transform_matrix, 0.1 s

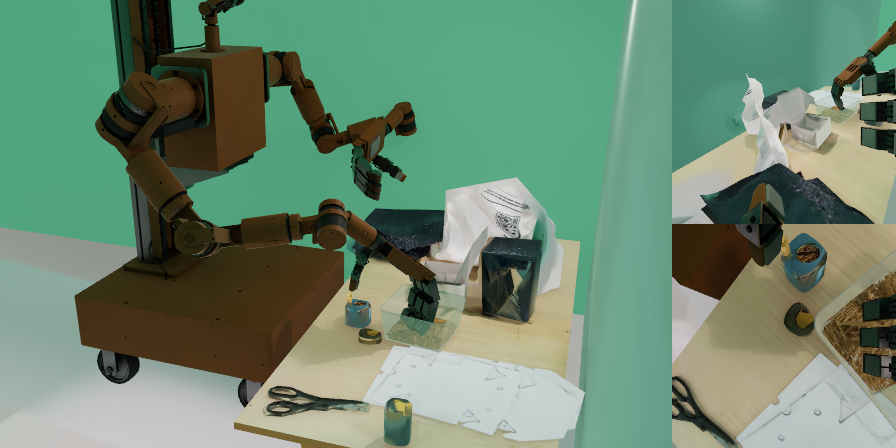R 505 -158 111, -62 -34 -70, -78 32 54, 114, tips -129 -31 147, -225 -161 111, -200 -191 108, -173 -219 95. L 411 432 268, 93 2 -36, 15 -93 32, 121, tips -131 38 143, -217 178 106, -192 209 104, -162 233 93. Camera 982 -1742 915, -32 88 -34, 94 34 0
right matrix: -0.038 -0.780 -0.624 0.505 -0.884 0.317 -0.343 -0.158 0.466 0.539 -0.702 0.111; gripper: 0.114; thumb: -0.129 -0.031 0.147; index: -0.225 -0.161 0.111; middle: -0.200 -0.191 0.108; ring: -0.173 -0.219 0.095
left matrix: 0.328 0.147 0.933 0.411 0.356 -0.934 0.022 0.432 0.875 0.325 -0.359 0.268; gripper: 0.121; thumb: -0.131 0.038 0.143; index: -0.217 0.178 0.106; middle: -0.192 0.209 0.104; ring: -0.162 0.233 0.093

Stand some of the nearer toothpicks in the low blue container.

right matrix: -0.031 -0.779 -0.626 0.505 -0.884 0.313 -0.346 -0.158 0.466 0.543 -0.699 0.109; middle: -0.200 -0.192 0.108; ring: -0.174 -0.219 0.095
left thumb: -0.132 0.038 0.143; index: -0.216 0.178 0.107; middle: -0.192 0.209 0.105; ring: -0.161 0.233 0.093
